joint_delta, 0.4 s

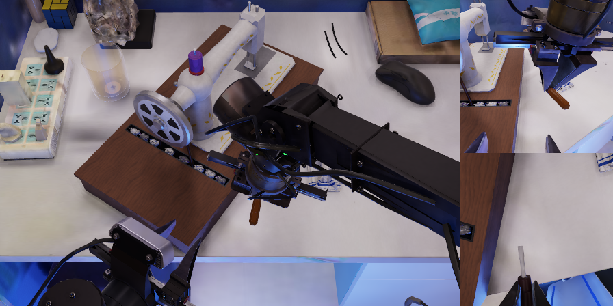R joints 30 106 91 -59 7 61, 357 -106 104, 23 4 -97, -48 -86 -15, 11. L joints -45 80 24 50 -4 4, 284 16 152, 71 -69 -14, -70 -72 0, 41. Camera 0 0 745, 56 -10 -82, -18 -98 -1

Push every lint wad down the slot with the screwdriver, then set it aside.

R490523592442341693489 L500500500500500500499
